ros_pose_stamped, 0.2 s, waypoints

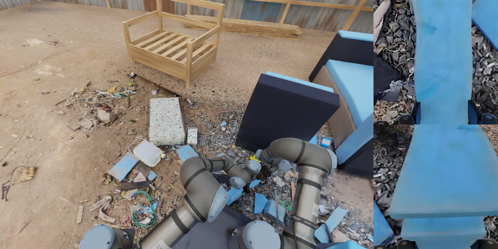R 445 -557 60, -29 65 -70, 86 50 11, 59. L 359 -420 152, -1 0 -100, -88 -48 1, 58. Camera -112 3 1326, 67 -4 -74, -3 -100 3
right_pose: {position: {x: 0.4447, y: -0.5567, z: 0.0599}, orientation: {x: -0.441, y: -0.810, z: -0.238, w: 0.306}}
right_gripper: {position: 0.0593}
left_pose: {position: {x: 0.3595, y: -0.4200, z: 0.1521}, orientation: {x: 0.859, y: -0.512, z: -0.002, w: 0.002}}
left_gripper: {position: 0.0578}

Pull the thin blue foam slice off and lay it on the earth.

right_pose: {position: {x: 0.4450, y: -0.5569, z: 0.0600}, orientation: {x: -0.442, y: -0.809, z: -0.238, w: 0.306}}
right_gripper: {position: 0.0191}
left_pose: {position: {x: 0.3595, y: -0.4200, z: 0.1612}, orientation: {x: 0.861, y: -0.509, z: -0.001, w: 0.003}}
left_gripper: {position: 0.0446}
